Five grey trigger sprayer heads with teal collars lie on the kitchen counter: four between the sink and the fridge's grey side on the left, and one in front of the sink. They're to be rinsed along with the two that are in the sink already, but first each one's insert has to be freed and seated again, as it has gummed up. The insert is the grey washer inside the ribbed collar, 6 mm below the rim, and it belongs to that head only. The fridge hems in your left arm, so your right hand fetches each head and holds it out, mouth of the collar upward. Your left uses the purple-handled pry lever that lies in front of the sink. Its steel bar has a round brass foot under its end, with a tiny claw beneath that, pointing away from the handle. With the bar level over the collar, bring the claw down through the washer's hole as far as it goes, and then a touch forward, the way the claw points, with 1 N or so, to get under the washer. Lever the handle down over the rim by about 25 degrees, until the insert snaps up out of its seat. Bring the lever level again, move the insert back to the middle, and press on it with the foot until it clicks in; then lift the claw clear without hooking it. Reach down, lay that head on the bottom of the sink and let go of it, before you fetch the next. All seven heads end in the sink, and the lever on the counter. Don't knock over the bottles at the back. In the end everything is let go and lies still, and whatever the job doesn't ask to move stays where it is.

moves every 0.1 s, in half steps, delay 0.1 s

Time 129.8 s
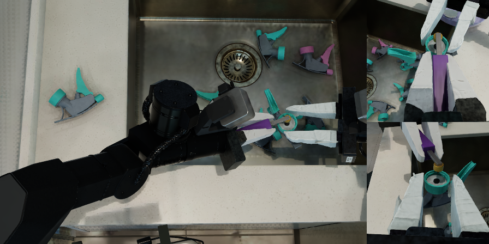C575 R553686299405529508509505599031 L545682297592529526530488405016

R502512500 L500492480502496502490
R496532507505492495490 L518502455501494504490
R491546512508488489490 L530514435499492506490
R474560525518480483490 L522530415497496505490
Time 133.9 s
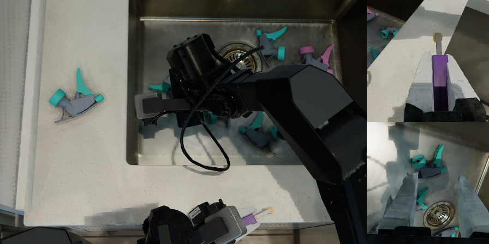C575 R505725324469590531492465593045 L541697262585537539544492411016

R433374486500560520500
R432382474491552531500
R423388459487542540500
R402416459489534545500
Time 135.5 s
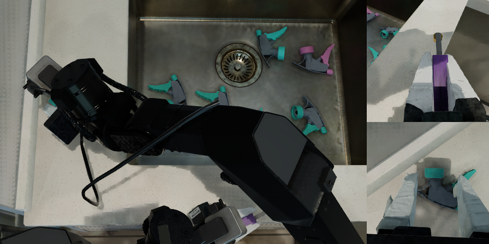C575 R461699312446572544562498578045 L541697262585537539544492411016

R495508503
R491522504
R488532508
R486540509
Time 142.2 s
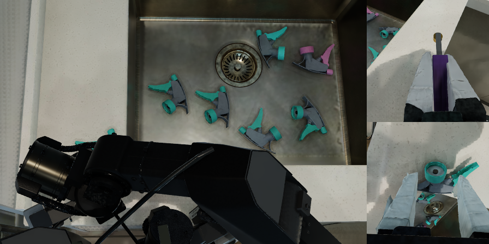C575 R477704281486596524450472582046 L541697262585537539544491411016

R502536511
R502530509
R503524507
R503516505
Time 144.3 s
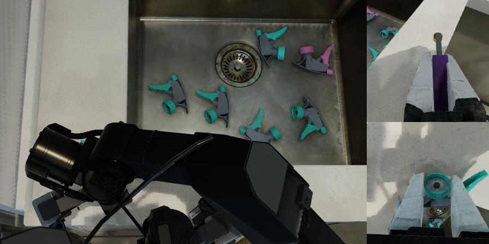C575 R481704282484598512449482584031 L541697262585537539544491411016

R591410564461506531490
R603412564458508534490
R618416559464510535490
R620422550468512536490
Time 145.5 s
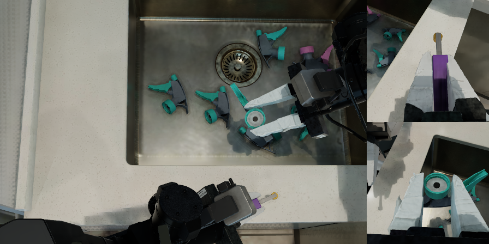C575 R541682300412544484482500598031 L543691272584541536542493410016

R548546533482532527490 L504434599505498505490
R532540523484522517490 L506432599505498503490
R514524513490512508490 L505452595504500501490
R505510503496504501490 L502480590501500504490
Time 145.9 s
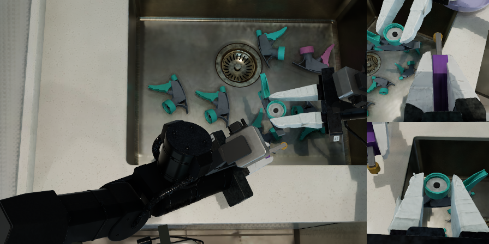C575 R548689305405531497498506600031 L544678290583542536542496409016

L497510571
L497522553
L496526528
L494524517
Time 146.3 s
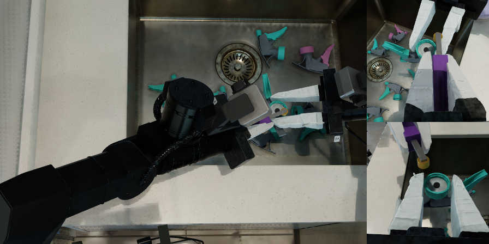C575 R549689305405531497499507600031 L544682300582545536542497409016

L496514509
L496510507
L497506505
L495504503
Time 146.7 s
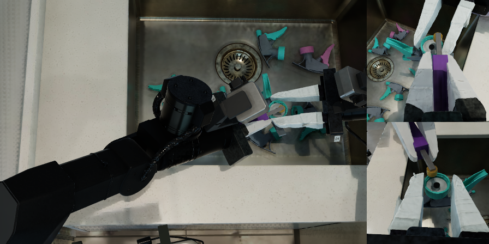C575 R549689305405531497499506600031 L544683301582544537542497409016

L495502503
L497500504
L497500505
L497500505
L497500504
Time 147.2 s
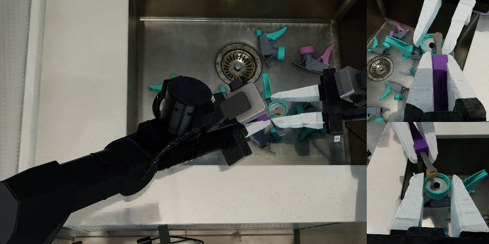C575 R549689305405531497499506600031 L544684301582544537542497409016

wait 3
L498502502
L500506502
L499512504498500498490
L500516502497498493490
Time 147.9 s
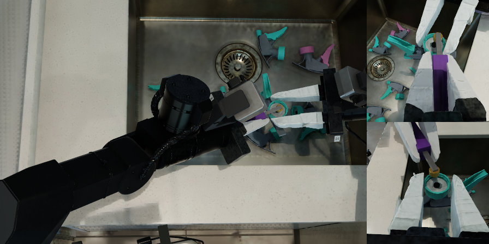C575 R549689305405531497499506600031 L544684302582543537542497409016

L498520502497498495490
L498524500496500497490
L500520502
L502518502
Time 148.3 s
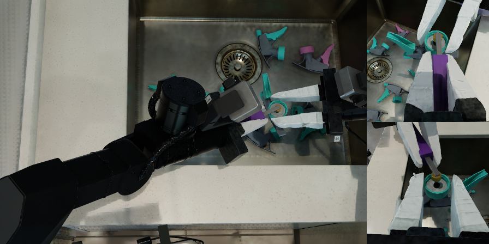C575 R549689305405531497499506600031 L543687302583541537542495410016

L504514501
L504510499
L504508499
L504508499
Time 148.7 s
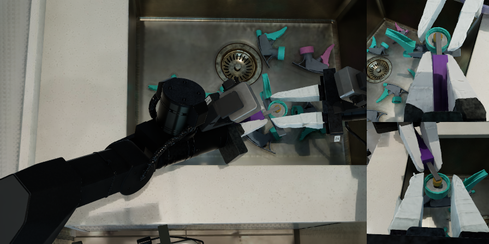C575 R549689305405531497498506600031 L544688302584541537542494410016

L502506498
L502504498
L500504498
L500504498
L500504498
hold
L502502498
L506504501
L506508501500500498490
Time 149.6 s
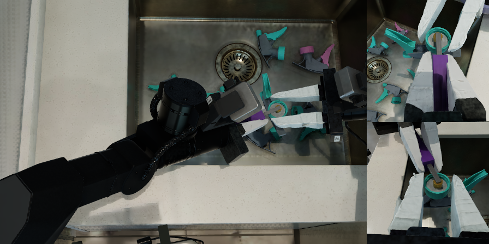C575 R549689305405531497498506600031 L544689303584541536542494410016

L506510501
L504510501504498491490
L502512498508498483490
L501514496510500480490
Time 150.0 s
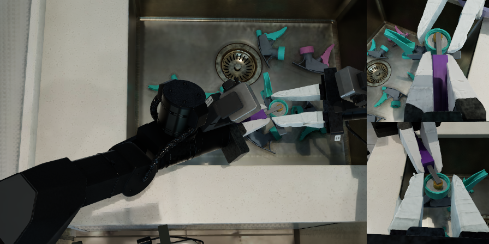C575 R549689305405531497499505600031 L545689303586534538543494410016

R496500497 L499514496510500480490
R496500497 L498512498508498479490
L498512498508498479490
L500512498511498478490
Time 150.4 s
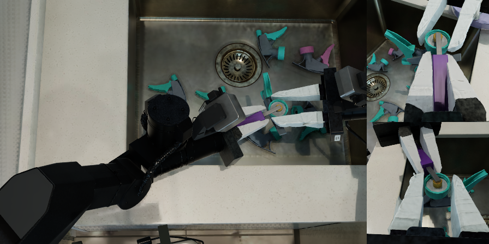C575 R549689305405531497499506600031 L545690303590518541543494410016

L500512498511498478490
L501512496510498482490
L500514498508500483490
L500512498505500487490
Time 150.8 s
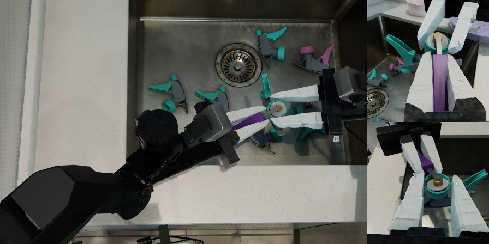C575 R548689305405531496498506600031 L545690303591500543542494410016

L500514500504500493490
L500512500
L500512500
L500512500
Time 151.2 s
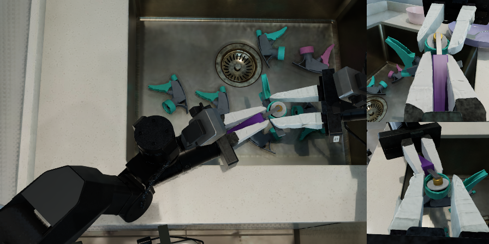C575 R548689305405531496498506600031 L545690303590495542542495409016

L502512500
L500500500500500500490
hold
hold
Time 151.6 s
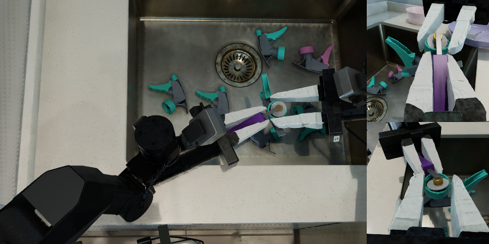C575 R548689305405531496498506600031 L545690303590495542542495409016

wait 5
L498502500
hold
L495502497
L493504496
L491504496495500503490
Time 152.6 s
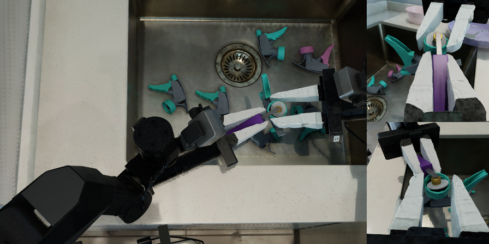C575 R548689305405531497498506600031 L545691302590495542542494409016

L492502498494500507490
L494498499492502517490
L496496499489502522490
L500494500487502524490
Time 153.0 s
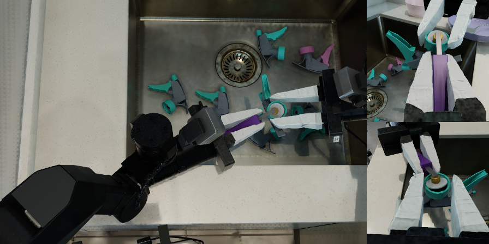C575 R548689304405531496498507600031 L544691302591507542542493410016

L500494500489502524490
L502494500489502524490
L502494500489502524490
L502492500491502525490
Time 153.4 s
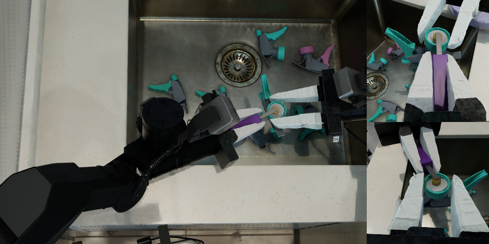C575 R548689305405531496498506600031 L543690302588525539542493410016

L502492500491502525490
L504496501492502519490
L504502499493500513490
L504506499496500507490
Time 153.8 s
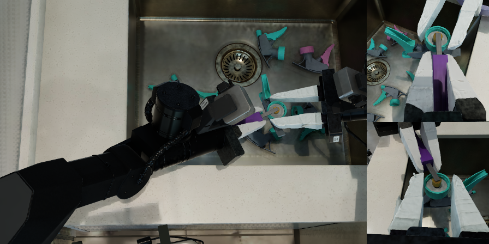C575 R548689305405531496498506600031 L543689302584539536542493410016

L502512498
L502510498
L502508498
L502502498
L502496498
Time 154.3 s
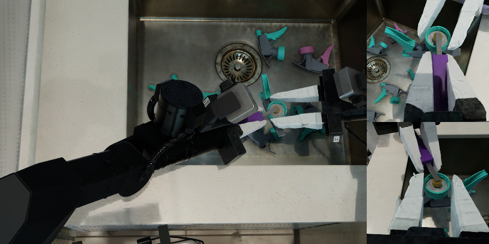C575 R548689305405531497498506600031 L544689302584540536542493410016

L502494498
L502494500
L502494500
L502494500
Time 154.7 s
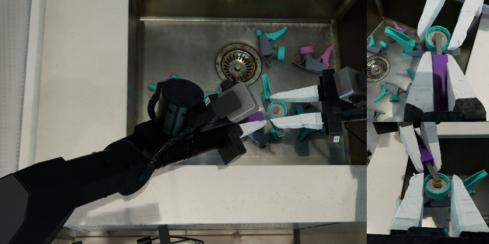C575 R548689305405531497499507600031 L544689302584541536542493410016

L502494500
L500494500
L500494502
L500496502
hold
L500496500
hold
L500496502
L500494502
L502488502
L502484500
L502480502
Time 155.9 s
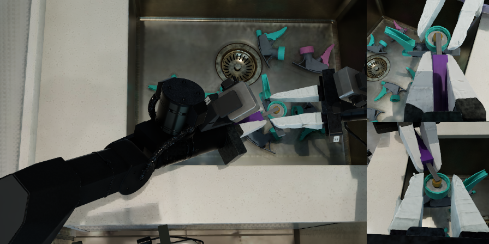C575 R548689305405531497498506600031 L543688302583543536542493410016

L502474502
L502472502
L502472502
L502478502
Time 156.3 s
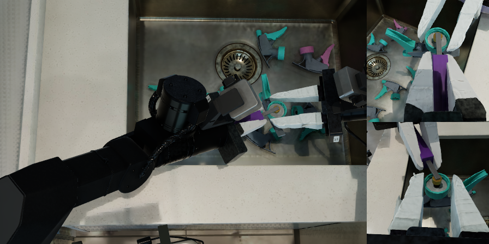C575 R548689304405530497499507600031 L543686302583543536543493410016

L504486501
L504490499
L504490499
L504492501
